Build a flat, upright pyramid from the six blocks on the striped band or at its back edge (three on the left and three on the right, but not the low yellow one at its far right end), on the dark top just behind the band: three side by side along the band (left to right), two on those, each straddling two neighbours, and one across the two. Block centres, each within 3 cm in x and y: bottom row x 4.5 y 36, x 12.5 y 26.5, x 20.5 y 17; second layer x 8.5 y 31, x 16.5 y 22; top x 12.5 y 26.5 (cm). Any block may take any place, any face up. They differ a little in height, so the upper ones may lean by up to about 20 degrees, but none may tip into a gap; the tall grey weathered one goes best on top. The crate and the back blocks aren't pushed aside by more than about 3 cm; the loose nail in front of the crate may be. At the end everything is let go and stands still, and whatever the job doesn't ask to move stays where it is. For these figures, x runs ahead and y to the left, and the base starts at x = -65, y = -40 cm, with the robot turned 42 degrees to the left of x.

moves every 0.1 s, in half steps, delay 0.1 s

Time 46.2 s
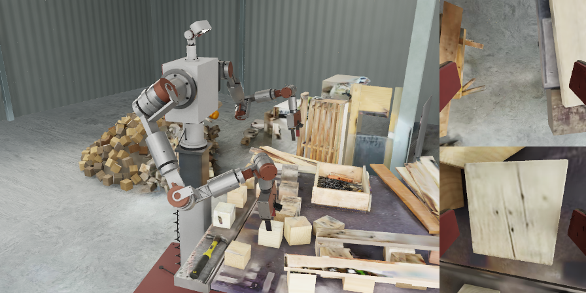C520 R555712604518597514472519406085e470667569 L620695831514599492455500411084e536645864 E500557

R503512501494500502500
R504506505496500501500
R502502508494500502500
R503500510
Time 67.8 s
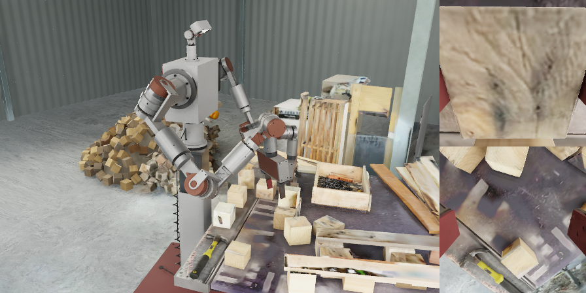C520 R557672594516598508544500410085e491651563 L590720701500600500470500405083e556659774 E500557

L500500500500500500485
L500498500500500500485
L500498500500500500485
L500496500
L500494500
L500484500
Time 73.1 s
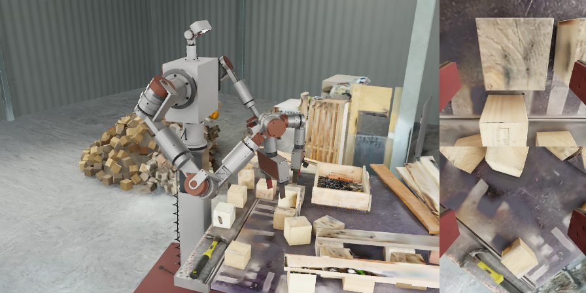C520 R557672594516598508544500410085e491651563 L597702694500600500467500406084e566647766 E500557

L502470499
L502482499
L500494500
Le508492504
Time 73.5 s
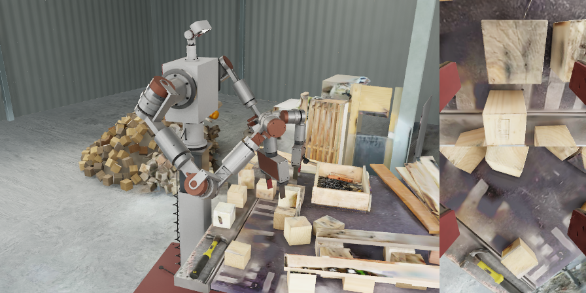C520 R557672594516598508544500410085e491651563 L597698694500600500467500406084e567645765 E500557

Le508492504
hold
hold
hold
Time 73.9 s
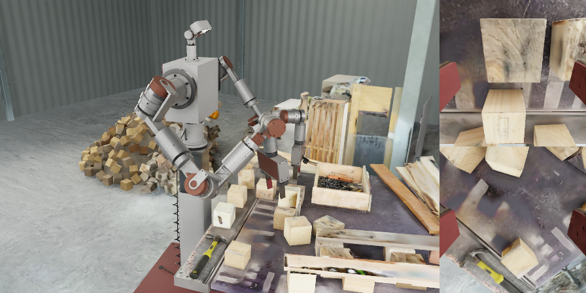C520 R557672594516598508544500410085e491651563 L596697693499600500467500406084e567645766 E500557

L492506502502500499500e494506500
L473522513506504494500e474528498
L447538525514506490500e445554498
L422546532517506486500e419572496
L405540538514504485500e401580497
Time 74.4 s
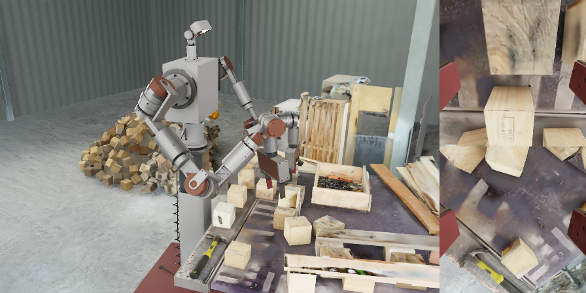C520 R557672594516598508544500410085e491651563 L587704698507599508464510407084e557654765 E500557

L397530540512502486500e387578501
L397518540510498486500e385568502
L405508538507494489500e394554503
L425500534504492492500e415538503
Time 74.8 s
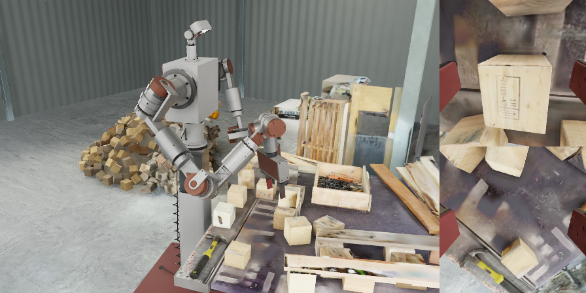C520 R557672594516598507544500410085e491651563 L567708707517597516467521408084e537667765 E500557

L454498521501494497500e446522502
L481500508e479508500
L496500501
hold
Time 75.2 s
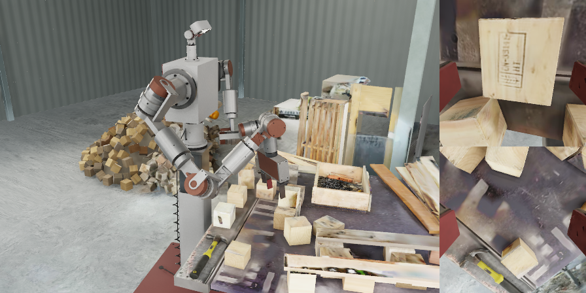C520 R557672594516598508544500410085e491651563 L561708709518597517470522407084e528671765 E500557

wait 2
L500510500
L500520500
L500522500
L500520500
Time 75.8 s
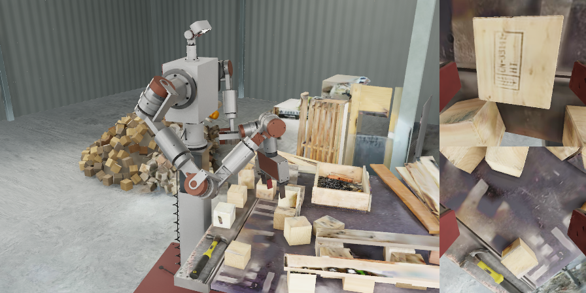C520 R557672594516598508544500410085e491651563 L561710709518597517470522407084e528672766 E500557

L500510500
L500510500
L501514502498500501500
L501514502496500501500
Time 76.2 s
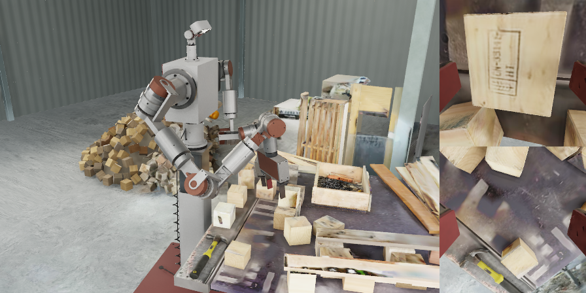C520 R557672594516598508544500410085e491651563 L561713709518597517470521407084e527672767 E500557

L500514500496502501500
L500508500
L501502504496500501500e487504506
L502500508e486506510
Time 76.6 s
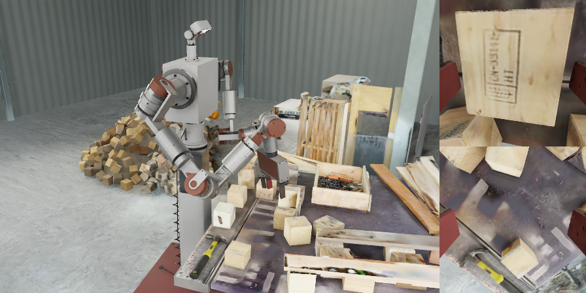C520 R557672594516598508544500410085e491651563 L561715710517598514469519407084e526674770 E500557

L503502510496500501500
L504500507
L502500508496500501500
L502500508
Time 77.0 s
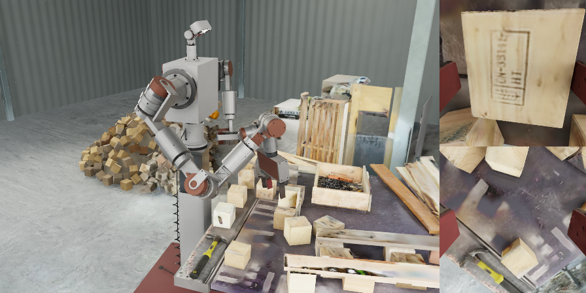C520 R557672594516598508544500410085e491651563 L562715711517598512469516406084e525674772 E500557

L502502508496500501500
L502502506
hold
L501500502496502501500
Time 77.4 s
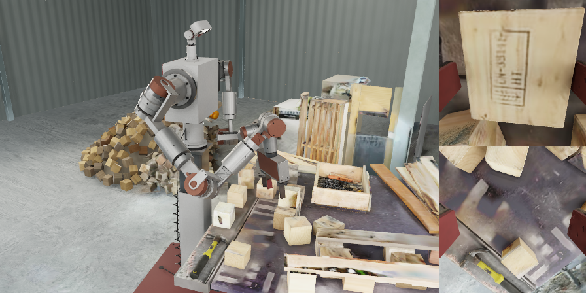C520 R557672594516598508544500410085e491651563 L563716712516598510469514406084e525675774 E500557

L501502502493502504500
L501504504491500505500
L501502502490500503500
L501502502492502502500
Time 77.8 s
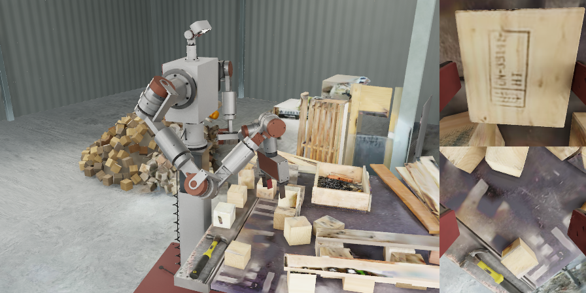C520 R557672594516598507544500410085e491651563 L563716712514599504468508406084e525676777 E500557

L501504504492502502500
L501504504492502502500
L501502502494500502500
L501502502
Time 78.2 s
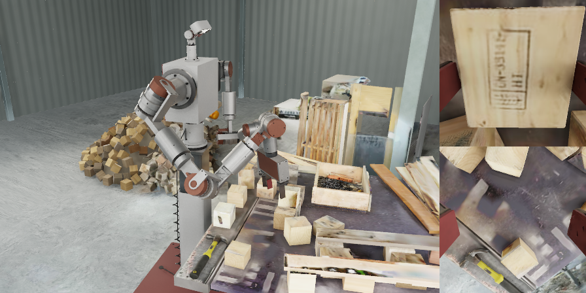C520 R557672594516598507544500410085e491651563 L563717713512599498467503406084e524677781 E500557

L501502502496500501500
L501502502
hold
hold
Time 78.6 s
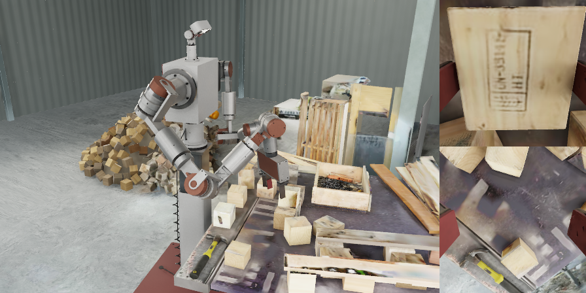C520 R557672594516598507544500410085e491651563 L563718713512599496467500406084e523677782 E500557

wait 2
L500506500
L500512500
L500512500
L500512500
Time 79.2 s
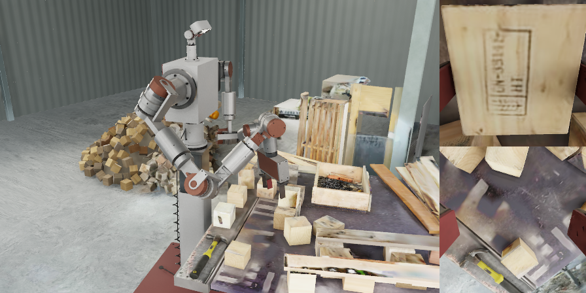C520 R557672594516598507544500410085e491651563 L563719713512599496467500406084e523678783 E500557

L500506500
hold
hold
L500500500500500500482
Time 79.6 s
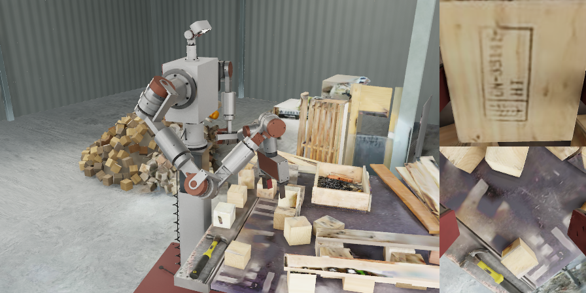C520 R557672594516598508544500410085e491651563 L563720713511599496467500406084e523678783 E500557

L500500500500500500482
L500500500500500500485
L500500500500500500485
L500498500500500500485
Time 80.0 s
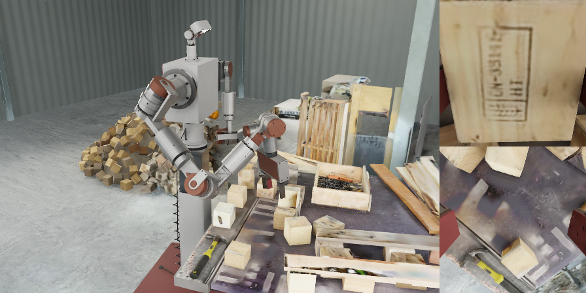C520 R557672594516598508544500410085e491651563 L563720713511599496467500406081e523678783 E500557

L500496500
L500494500
L500482500
L500474500
L502472499
L502482499
L501494497
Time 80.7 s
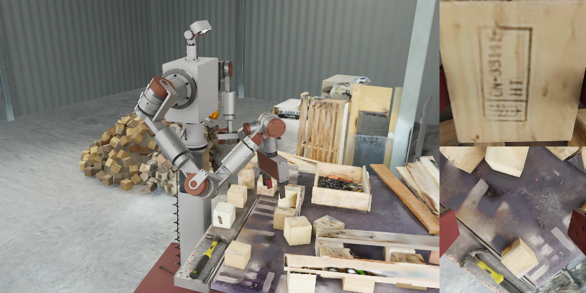C520 R557672594516598508544500410085e491651563 L563716714511599497467501405081e524677782 E500557

L499498498
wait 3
L505486490501510502490e517492493
L518450469503534501490e558474472
L531410451504560501490e598450451
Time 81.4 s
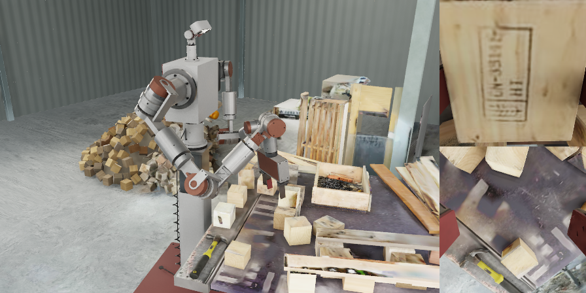C520 R558672594516598508544500410085e491651563 L564712711510599496456501410081e530674778 E500557

L536388447508574500490e615432439
L533390456510568499490e604428443
L521422473506544498490e568446462
L509466489502516499490e527476485
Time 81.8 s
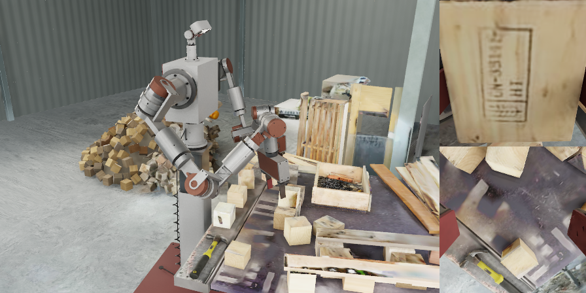C520 R558672594516598508544500410085e491651563 L570693703508600497423505437081e546664770 E500557

L502492499
hold
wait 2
L501500497500504500490e502498499
L507502487502510499490e506492494
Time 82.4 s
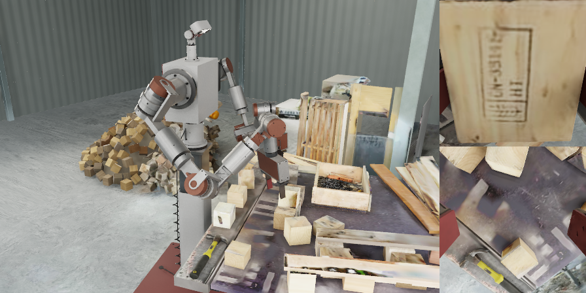C520 R557672594516598508544500410085e491651563 L570691702508600498419505441081e550661768 E500557

L514504477504520501490e515484487
L522506468504530501490e522476483
L526508463504538501490e525472480
L531510457505542503490e528466475
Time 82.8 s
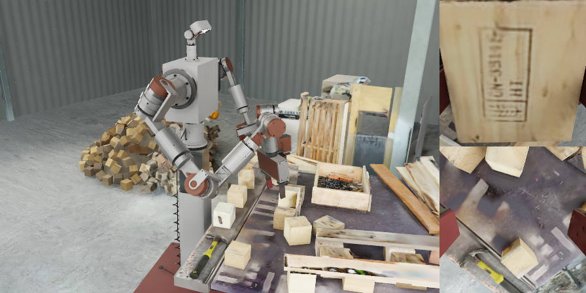C520 R557672594516598508544500410085e491651563 L574693696507600500408506460081e554657764 E500557

L534510454505544503490e531460472
L536508455505546503490e530456470
L538508455506548505490e530454468
L537506457504546505490e528452468
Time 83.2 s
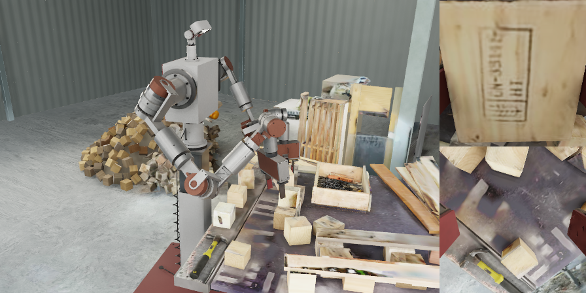C520 R557672594516598508544500410085e491651563 L581695688505600502401505490081e559650760 E500557

L537504463503542503490e527454473
L536502468501538504490e524456476
L533502473501532504490e518460478
L527500479501526504490e515466481
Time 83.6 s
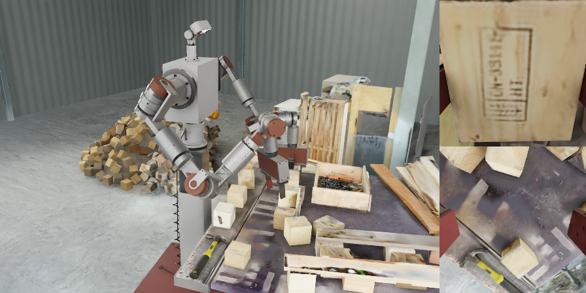C520 R557672594516598508544500410085e491651563 L589697680502600503403501524081e564641754 E500557

L518498484501520502490e510474486
L512498490500510500490e506486494
L505498496e503494497
hold
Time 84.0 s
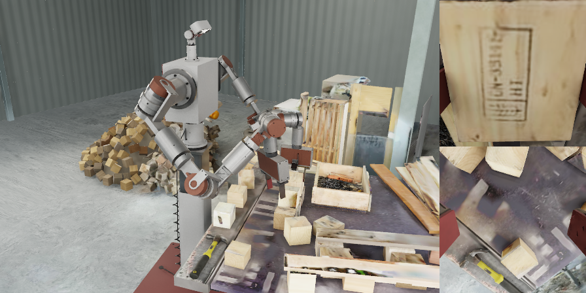C520 R557672594516598508544500410085e491651563 L591697678501600503405500532081e566637752 E500557

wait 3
L498512501
L498524501
L498518501
L498508501
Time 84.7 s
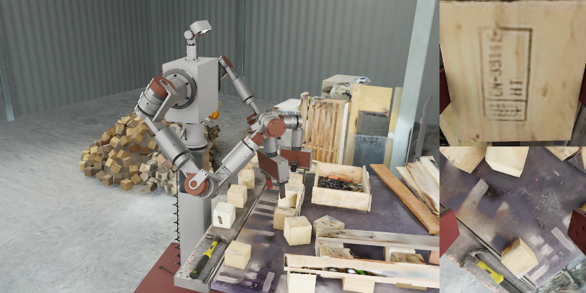C520 R557672594516598508544500410085e491651563 L591699678500600503405499532081e565638752 E500557

L500508500
L500508500
L500506500
hold
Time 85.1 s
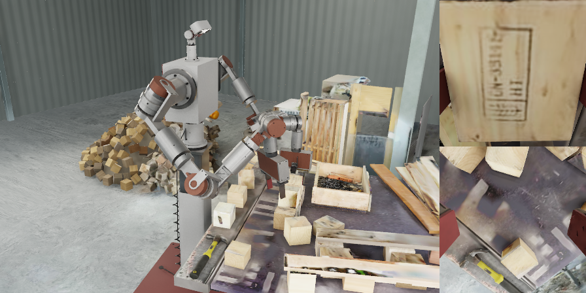C520 R557672594516598508544500410085e491651563 L591701677500600502405500532081e565638752 E500557

hold
L500500500500500500514
hold
hold
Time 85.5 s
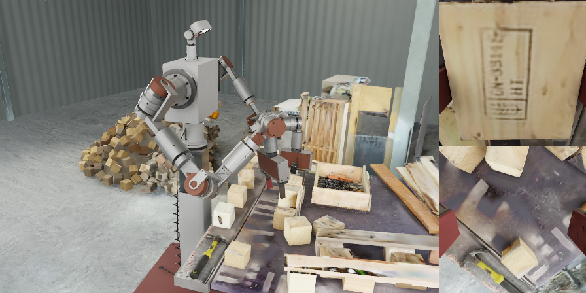C520 R557672594516598508544500410085e491651563 L591701677501600502405500532083e565638752 E500557

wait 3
L500494500
L500488500
L500478500
L499472498
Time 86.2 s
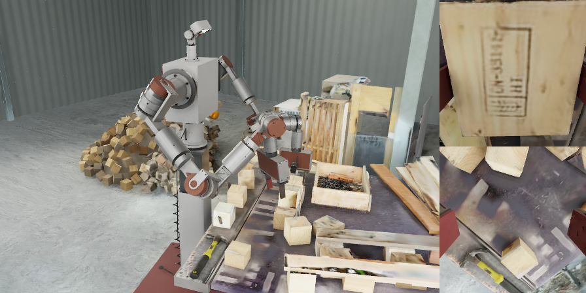C520 R557672594516598508544500410085e491651563 L591700678501600503405500533084e565638752 E500557

L499470498
L500470500
L500470500
L500470500
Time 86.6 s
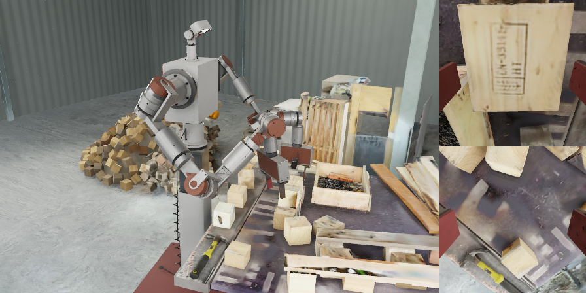C520 R557672594516598508544500410085e491651563 L591694678501600503405500532084e566636751 E500557

L500470500
L502470499
L499470498
L499482498
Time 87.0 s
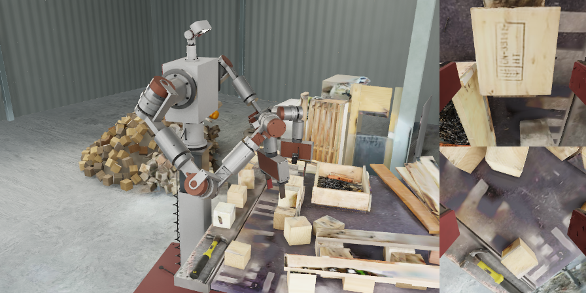C520 R557672594516598508544500410085e491651563 L591687678501600503405500532084e568634751 E500557

L499482498
L500474500
L500470500
L500470500e515478502
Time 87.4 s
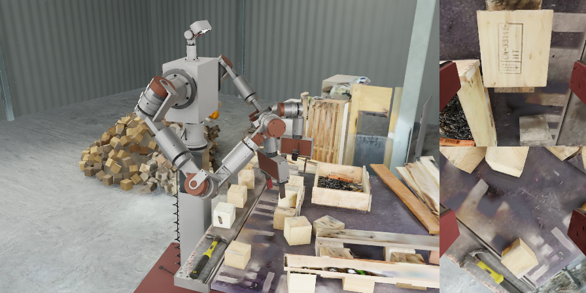C520 R557672594516598508544500410085e491651563 L591684678501600503405500532084e569632750 E500557

L499470498e517476501
L502482499
L500494500
hold
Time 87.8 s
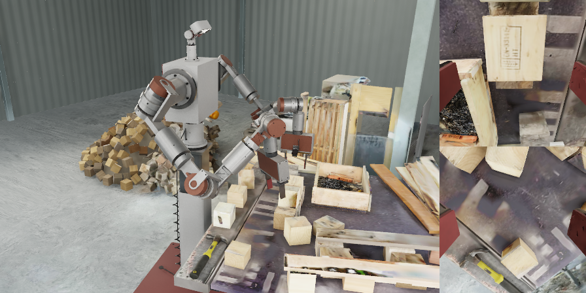C520 R557672594516598508544500410085e491651563 L591679677501600502405500532084e570629750 E500557

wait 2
L501500504e501500502
L505506511500492500500e500508508
L509514522500480500500e497520518
L511524536499472498500e496532528
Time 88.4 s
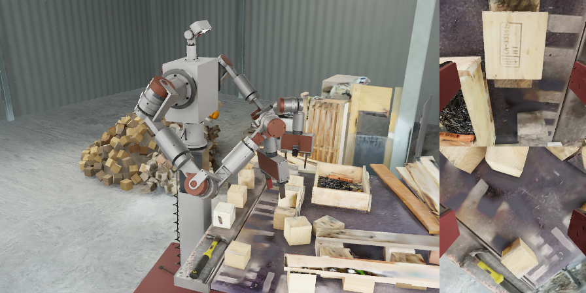C520 R557672594516598508544500410085e491651563 L591680679501600503404500528084e570631752 E500557

L515530548501464496500e495540537
L519536561501456496500e491546545
L520540571501450496500e486552550
L519542580503446495500e482556556
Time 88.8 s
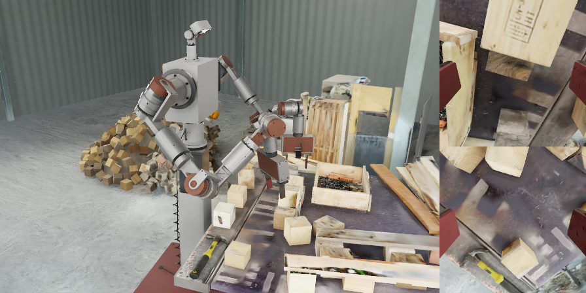C520 R557672594516598507544500410085e491651563 L595686690503600503400503498084e569639760 E500557

L515542588502442493500e479556561
L515542596501438491500e475558568
L513542603501436491500e471556570
L510538606503436489500e468554571
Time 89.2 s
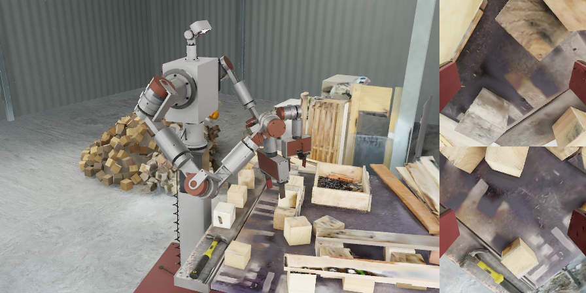C520 R557672594516598507543500410085e491651563 L599696711507600507415510449084e564652774 E500557

L507536609503438489500e466548571
L502532608503440489500e465544569
L499526605502442487500e464538566
L497520597502446487500e465532561
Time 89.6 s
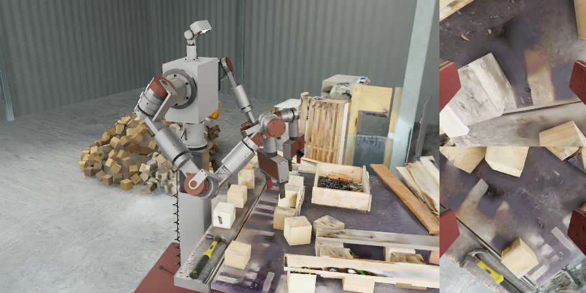C520 R557672594516598507543500410085e491651563 L600702733512598513448517416084e557661788 E500557

L496516589503452489500e469526554
L495510577501460489500e472520546
L495508564501468491500e476516539
L496506547502476493500e484510528
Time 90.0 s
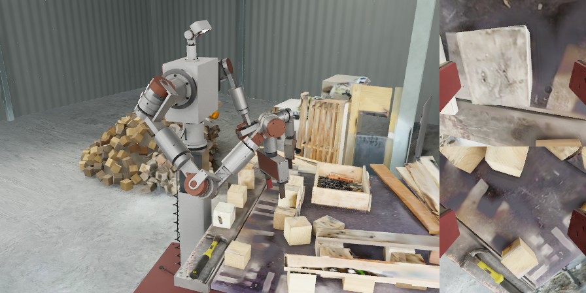C520 R557672594516598508544500410085e491651563 L599705750515597518478521405084e551666797 E500557

L496502526501486496500e490506516
L497500509e495502506
hold
hold
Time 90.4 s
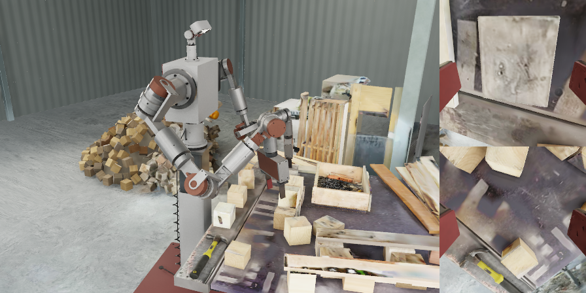C520 R557672594516598508544500410085e491651563 L599705753516597519484522404084e549667800 E500557

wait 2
L501508502
L502516499
L500518500
L500518500
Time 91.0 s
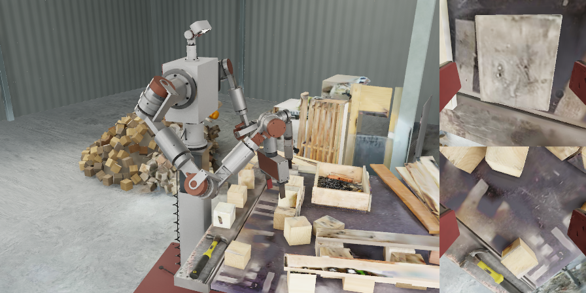C520 R557672594516598508544500410085e491651563 L599707753516597519484522404084e549668801 E500557

L501516502
L501514502498502501500
L500512500496502501500
L500512500
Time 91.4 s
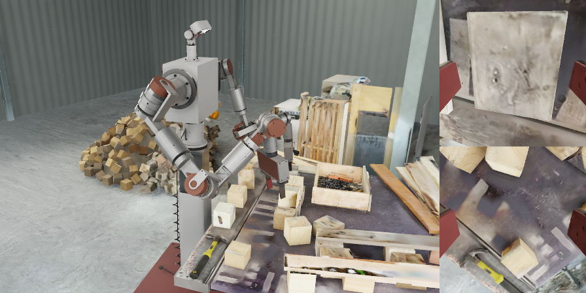C520 R557672594516598508544500410085e491651563 L599710753516597519484521404084e547668802 E500557

L498510501496500501500
L498506501
L501502504496500501500
L502500508
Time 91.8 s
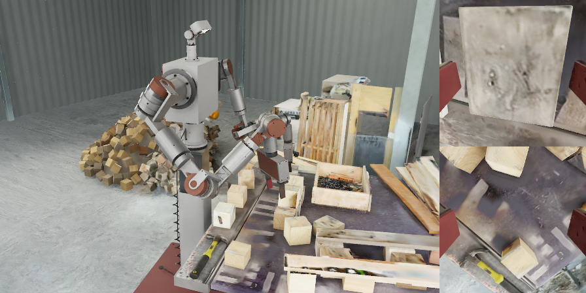C520 R557672594516598508544500410085e491651563 L599712754515597516484519403084e546669804 E500557

L502500508496500501500
L502500506494502502500
L500500506
L500500506496500501500
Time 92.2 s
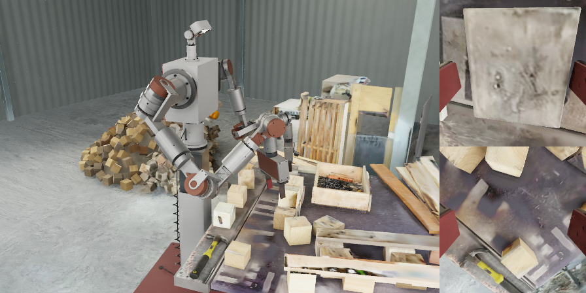C520 R557672594516598508544500410085e491651563 L599712755514598513483516403084e546669806 E500557

L501502504494500500500
L501502502492500500500
L501502502490502503500
L501502504490502503500
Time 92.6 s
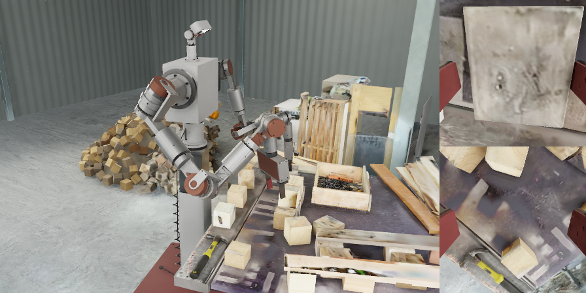C520 R557672594516598508544500410085e491651563 L600713755514599508482511402084e544670809 E500557

L501504504490500501500e484506509
L501504504492500500500e483506507
L499504503492502502500
L499502503494502502500
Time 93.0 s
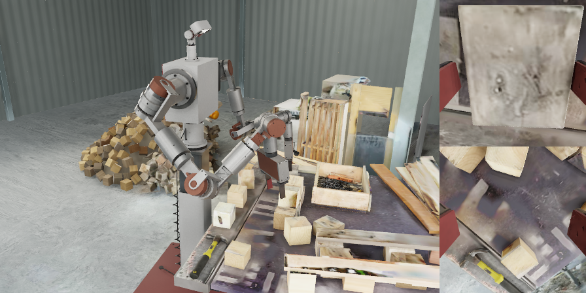C520 R557672594516598508544500410085e491651563 L600714756513599501481504402084e542671812 E500557

L501502502
L501502502496500501500
L500502500
hold
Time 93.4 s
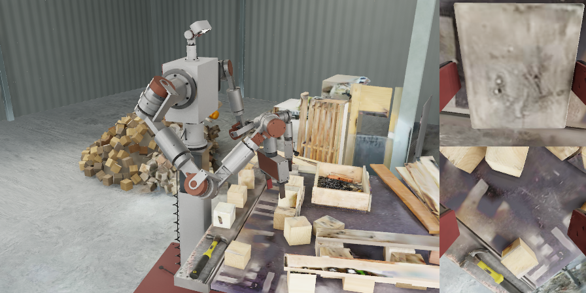C520 R557672594516598508544500410085e491651563 L600714756512599498481501402084e541671813 E500557

hold
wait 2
L500506500
L500512500
L500514500
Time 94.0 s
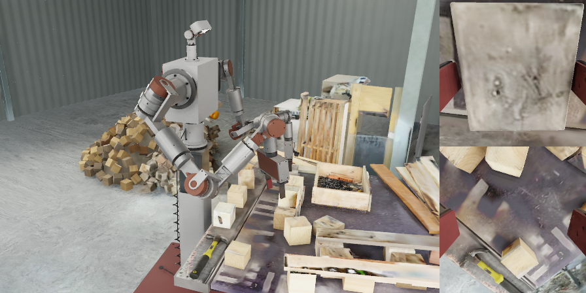C520 R557672594516598508544500410085e491651563 L600715756512599498481500402084e541671813 E500557

L501512502
L501508502
hold
hold
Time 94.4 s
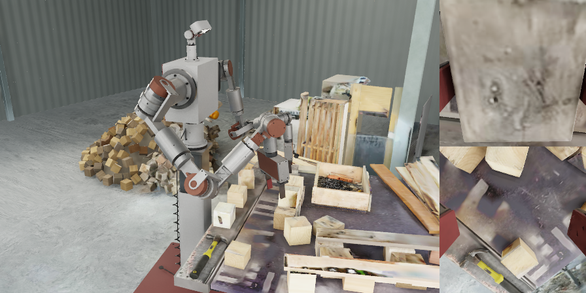C520 R557672594516598508544500410085e491651563 L600717756511599498481500402084e540671814 E500557

L498500501500500500478
L500500500500500500478
L500500500500500500485
L500498500500500500485
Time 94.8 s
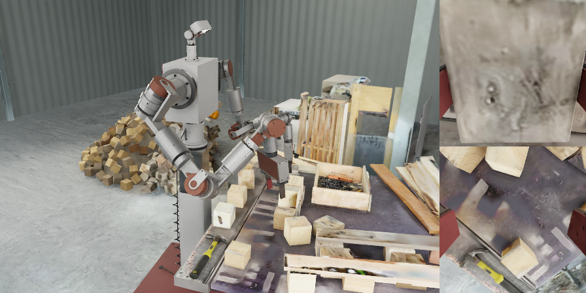C520 R557672594516598508544500410085e491651563 L600717756512599497481500402078e540671814 E500557

L500498500500500500485
L500496500
L500494500
L500484500
L500474500
L500470500
